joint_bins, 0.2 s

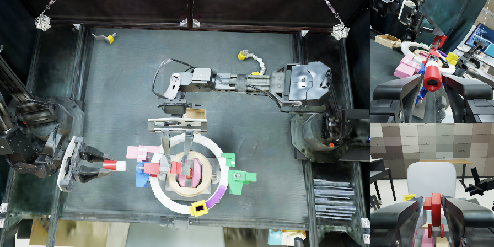R joints -8 30 -15 89 98 -105, -159 18 300, -100 -2 2, -2 100 -3, 24. L joints -74 -20 63 101 78 -161, -164 200 242, 0 -100 -1, -90 0 44, 27. Camera -254 -10 1008, 27 1 -96, 4 -100 0

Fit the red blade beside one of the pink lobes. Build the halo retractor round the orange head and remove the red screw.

128 129 129 128 129 127 0 128 129 128 129 129 127 0
